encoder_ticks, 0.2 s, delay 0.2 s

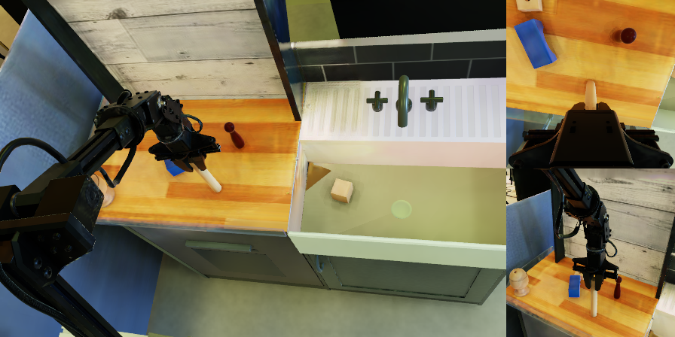R joints 12 16 22 2 49 -2, 309 65 197, 1 0 -100, 22 -98 0, 14. Camera 31 -258 828, 38 32 -87, 19 -95 -26
2183,2232,2297,2067,2609,2028,14

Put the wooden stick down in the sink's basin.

2169,2207,2289,2066,2647,2016,0
